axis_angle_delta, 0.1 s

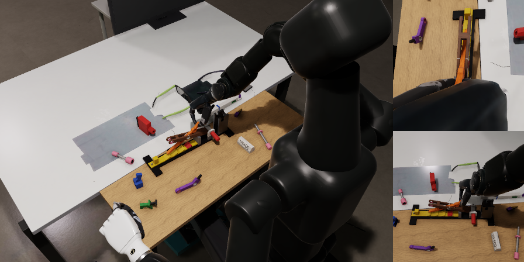R 468 20 93, -19 48 -86, 98 7 -18, 9, tips -30 92 168, -32 128 174, -33 99 117, -52 101 114, -69 103 109. L 277 396 163, 78 -40 -49, 63 45 64, 15, tips -7 92 172, -7 131 183, 6 98 122, 25 101 123, 44 103 122. Camera -267 552 1054, 55 -39 -74, -58 -81 0

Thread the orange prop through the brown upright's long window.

right position: -0.3 0.8 -0.5; rotation: 0.22 0.96 -0.15 2.4; gripper: 0.0; thumb: 0.0 0.0 0.0; middle: 0.0 0.0 0.0
left position: 0.0 0.0 0.0; rotation: 0.90 0.14 -0.41 0.1; gripper: 0.0; thumb: 0.0 0.0 0.0; index: 0.0 -0.1 0.0
